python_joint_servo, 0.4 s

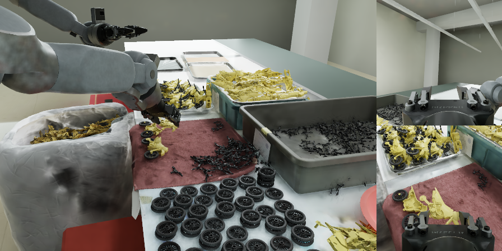R joints -10 74 -57 71 58 -29 -5, 570 153 58, 36 63 -69, 87 -50 -1, 57. L joints 51 -13 19 -80 -91 -34 59, 505 294 309, 55 -82 15, -84 -54 6, 50. Camera 453 -701 421, 19 90 -39, 98 -20 0
right.servo_j([-0.167, 1.287, -0.990, 1.245, 1.008, -0.503, -0.082])
right.gripper.move(0.057)
left.servo_j([0.889, -0.220, 0.324, -1.402, -1.588, -0.587, 1.036])
left.gripper.move(0.050)

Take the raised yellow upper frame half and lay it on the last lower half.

right.servo_j([-0.167, 1.361, -1.052, 1.254, 1.074, -0.495, 0.025])
right.gripper.move(0.049)
left.servo_j([0.891, -0.220, 0.321, -1.402, -1.587, -0.585, 1.036])
